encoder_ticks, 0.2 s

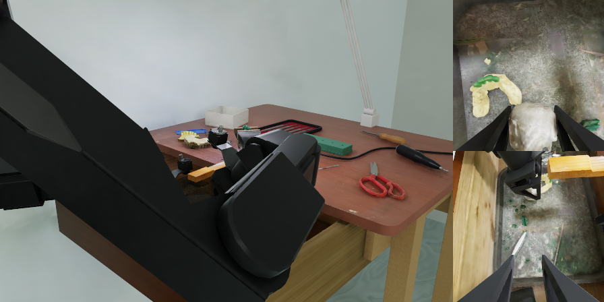R joints -36 35 37 -76 -52 69 56, 428 -154 1, 2 64 -77, 100 -3 1, 33. L joints 19 -3 -40 81 18 33 -63, 461 32 -113, 47 -12 -87, -11 -99 8, 51. Camera -75 -667 352, 67 67 -33, 71 -71 0
1634,2448,2463,1182,1460,2829,2683,33,2269,2012,1594,2969,2250,2418,1329,51

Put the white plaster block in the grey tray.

1628,2456,2480,1179,1464,2821,2668,33,2264,2022,1596,2956,2255,2420,1335,10
